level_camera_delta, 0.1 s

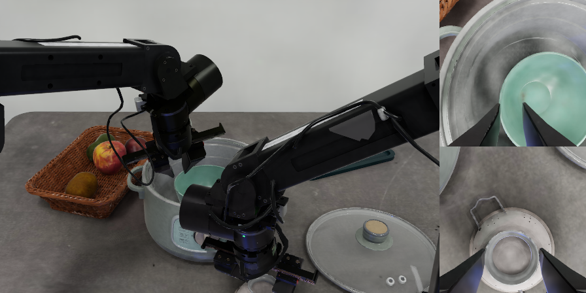R 67 536 494, 16 94 30, 89 -1 -46, 48. L -73 433 660, 0 91 42, 94 -15 31, 17. Camera 581, 0 50 86, 100 0 0

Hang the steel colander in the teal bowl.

R499489500500499500457 L500500500500500500501
